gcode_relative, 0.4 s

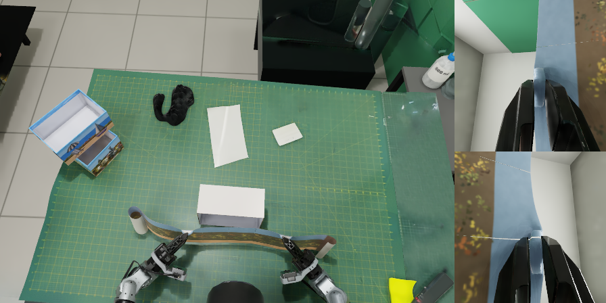R 279 -132 137, 67 72 20, -25 -3 97, 9. L 266 162 136, 72 -67 19, 25 0 -97, 9. Camera 52 38 1151, 44 2 -90, 8 -100 2

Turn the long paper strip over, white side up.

T1 G91 G1 X-0.3 Y0.0 Z-1.7 A0.6 B-12.3 C-0.3 S0.0
T2 G91 G1 X-1.2 Y-0.5 Z-1.5 A0.5 B-12.2 C-0.3 S0.0
